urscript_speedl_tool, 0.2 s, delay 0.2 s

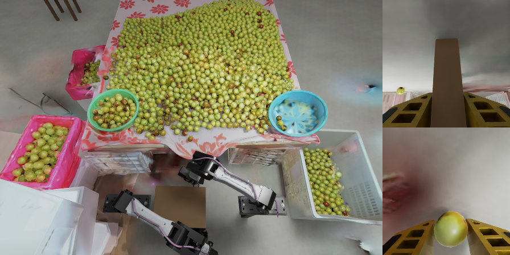R 33 1326 363, 13 92 37, 97 -4 -24, 33. L 30 1290 66, 2 79 62, -100 0 3, 28. Camera 1364, -1 88 48, 100 1 0

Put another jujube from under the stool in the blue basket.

speedl(in_tool([0.071, 0.241, -0.111, -0.37, 0.10, 0.37]), a=5) # right
rq_move(177) # right
speedl(in_tool([0.000, 0.000, 0.000, 0.00, 0.00, 0.00]), a=5) # left
rq_move(208) # left
